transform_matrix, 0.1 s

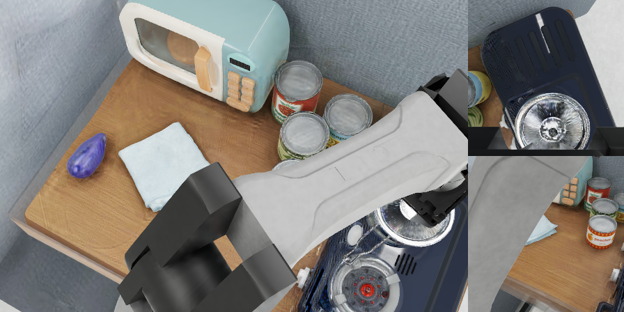R 399 -224 108, 27 -10 -96, -37 -93 0, 33. Camera 95 -153 769, 36 20 -91, 47 -88 0
matrix: 0.891 -0.366 0.270 0.399 -0.351 -0.931 -0.103 -0.224 0.289 -0.003 -0.957 0.108; gripper: 0.033

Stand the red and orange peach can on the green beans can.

matrix: 0.889 -0.163 0.428 0.387 -0.148 -0.987 -0.068 -0.156 0.433 -0.003 -0.901 0.126; gripper: 0.066
